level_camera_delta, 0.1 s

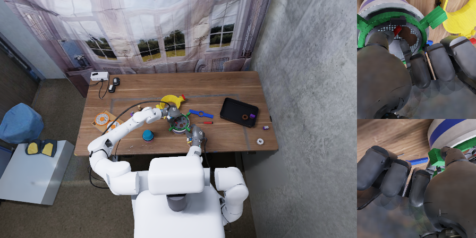R 59 1245 558, -40 82 42, -71 1 -70, 13, tips -45 -155 228, -45 -176 229, -17 -148 130, 6 -146 128, 25 -145 122. L -27 1238 619, -11 99 10, 64 -1 77, 14, tips -74 153 216, -76 176 217, -37 148 124, -17 150 123, 3 155 118. Camera 1335, -1 89 46, 100 1 0

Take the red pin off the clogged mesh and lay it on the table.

R500500500500500500487t500500500i500500500r500500500 L500509498499499500495t501501500i501499500m500500500r500500500
